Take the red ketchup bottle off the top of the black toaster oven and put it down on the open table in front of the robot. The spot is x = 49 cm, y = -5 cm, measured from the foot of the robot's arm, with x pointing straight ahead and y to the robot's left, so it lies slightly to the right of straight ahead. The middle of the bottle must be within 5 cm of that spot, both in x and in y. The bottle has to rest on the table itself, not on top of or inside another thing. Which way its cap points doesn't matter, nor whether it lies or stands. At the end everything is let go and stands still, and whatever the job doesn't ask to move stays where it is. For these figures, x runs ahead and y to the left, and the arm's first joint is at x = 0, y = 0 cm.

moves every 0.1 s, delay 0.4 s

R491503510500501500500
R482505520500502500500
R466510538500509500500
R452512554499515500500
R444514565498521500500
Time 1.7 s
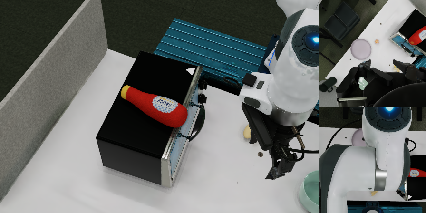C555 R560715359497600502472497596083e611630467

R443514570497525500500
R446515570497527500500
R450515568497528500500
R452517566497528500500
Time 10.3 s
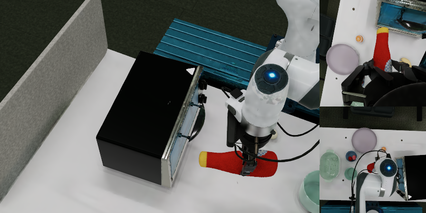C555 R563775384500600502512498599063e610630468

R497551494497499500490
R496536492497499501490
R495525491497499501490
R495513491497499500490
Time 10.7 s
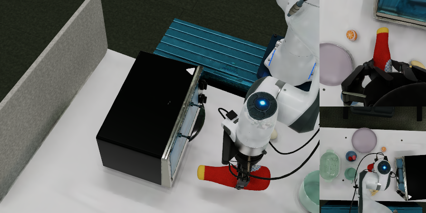C555 R563802385500600503513497599063e603637453

R495505492497499500490
R496501492496499500490
R496499494496499500490
R497500495496500500490
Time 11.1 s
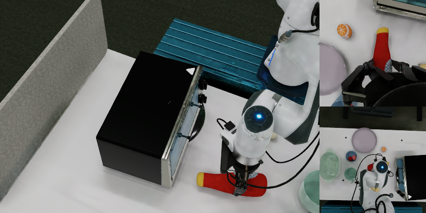C555 R563810385500600503513497599063e600642446

R496500496497500500490
R497500498
R498500500
hold
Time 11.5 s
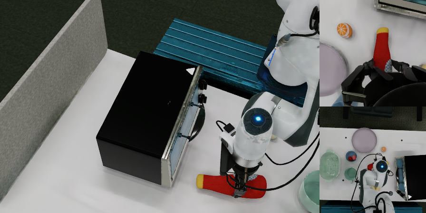C555 R563810384500600502513498599063e599642445

hold
hold
hold
hold
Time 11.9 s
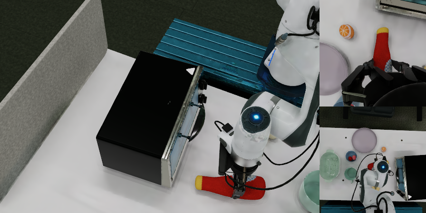C555 R562810383500600500513500599063e599642445

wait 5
R500499500500500500521
R500498500500500500521
R500497500500500500521
R500496500500500500514
R500484500500500500506
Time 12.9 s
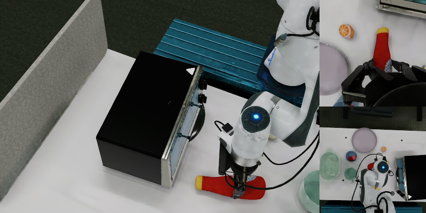C555 R562810383500600500513500599063e599642445

R500472500
R500454501
R502440504
R503436507
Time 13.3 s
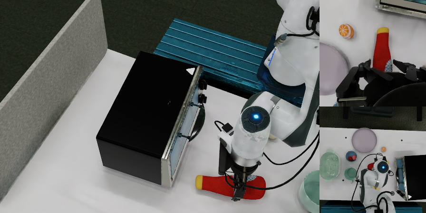C555 R562810383500600500513500599083e599642447

R503438510
R504453512
R504467512
R504483512503501501500
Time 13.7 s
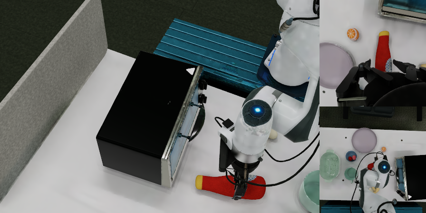C555 R561798380500600498512502599083e602637453

R504492511503501501500
R503497510504501500500
R502498509504501500500
R501497507503501500500
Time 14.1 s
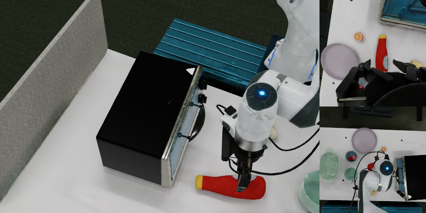C555 R562786381500600497512503599083e606632461

R501497507503501500500
R501496505
R501496503
R500497501
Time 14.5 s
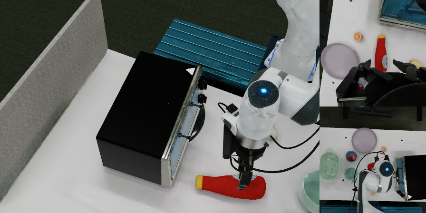C555 R562786382500600498512502599083e607632462

hold
hold
hold
hold
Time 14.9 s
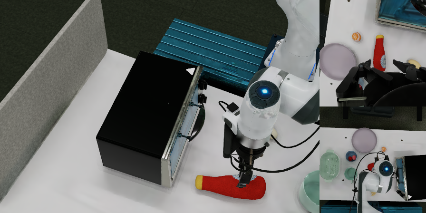C555 R563785383500600500513500599083e607632463

hold
hold
hold
hold
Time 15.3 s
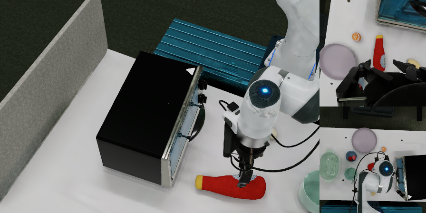C555 R562785384500600500513500599083e608631463

hold
hold
hold
hold
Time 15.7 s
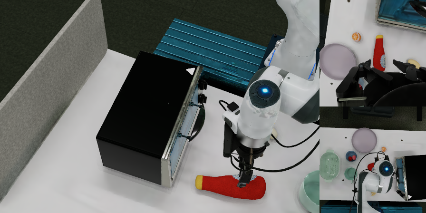C555 R562785384500600500513500599083e608631463

hold
hold
hold
hold
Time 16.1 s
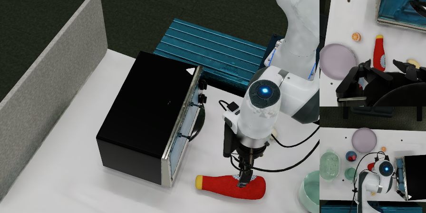C555 R562785384500600500513500599083e608631463

hold
hold
hold
hold
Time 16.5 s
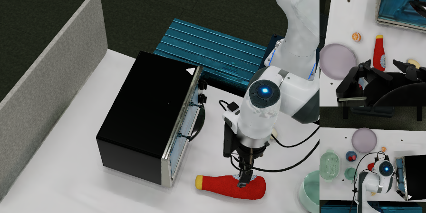C555 R562785384500600500513500599083e608631463

done
